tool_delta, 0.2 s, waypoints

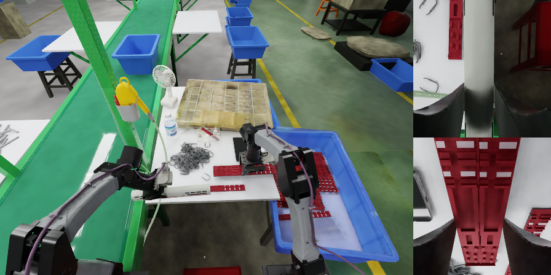R 171 783 530, 8 100 1, 3 1 -100, 56. L -166 686 361, 74 66 13, 6 12 -99, 32. Camera 816, -1 73 69, 100 1 0

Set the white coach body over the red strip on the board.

R500505517497501501459 L502514527498496489468
